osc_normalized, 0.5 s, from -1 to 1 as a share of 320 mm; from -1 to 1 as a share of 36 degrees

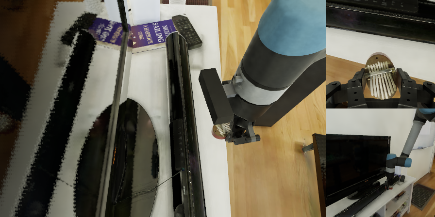R 408 406 111, 2 3 -100, 25 -97 -3, 42. Camera 535 595 542, 4 -46 -89, -100 -7 -1

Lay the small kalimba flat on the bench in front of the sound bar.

[0.029, 0.149, -0.287, -0.021, 0.030, -0.061, 0.48]
